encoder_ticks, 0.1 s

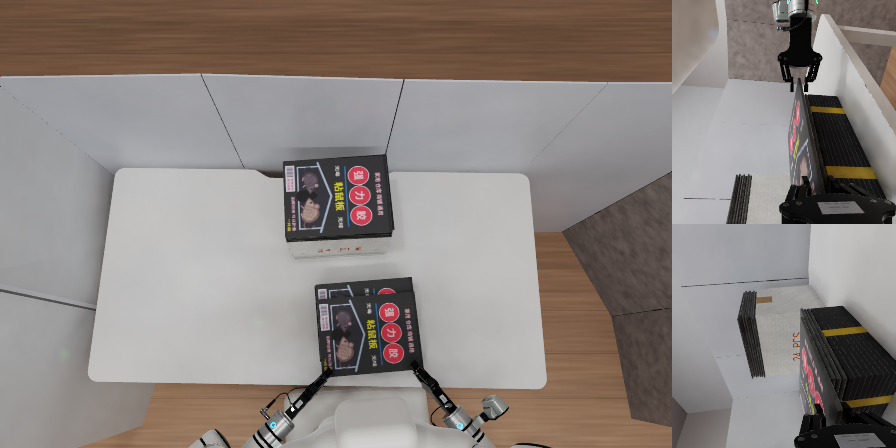R joints -17 109 -159 -31 19 -87 90, 158 -126 99, 78 62 -6, -8 0 -100, 25. L joints -2 -115 49 -32 -90 -103 284, 145 84 97, 70 -71 -5, -8 -1 -100, 25. Camera 184 62 1372, 26 0 -97, -2 -100 0
1849,3292,244,1695,2266,1054,3072,25,2025,737,2610,1687,1024,877,5279,25

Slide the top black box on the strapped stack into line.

1811,3315,247,1752,2228,1003,3061,26,2083,721,2633,1721,1044,863,5292,26
